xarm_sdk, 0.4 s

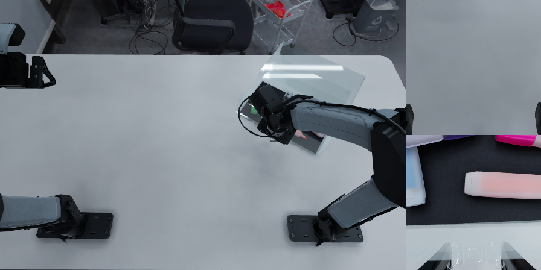R 298 -246 51, 37 -26 -89, -56 -83 1, 41. L 275 396 309, 45 -1 -90, 1 -100 2, 98. Camera -91 -9 733, 47 0 -88, 1 -100 0
right.set_servo_cartesian([297.6, -246.4, 51.3, 179.4, -27.1, -33.8])
right.set_gripper_position(355)
left.set_servo_cartesian([275.2, 395.8, 308.5, 178.5, -26.4, 1.5])
left.set_gripper_position(850)

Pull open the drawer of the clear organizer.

right.set_servo_cartesian([281.2, -239.2, 53.2, 179.3, -26.8, -33.3])
right.set_gripper_position(239)
left.set_servo_cartesian([275.3, 395.8, 308.6, 178.5, -26.4, 1.5])
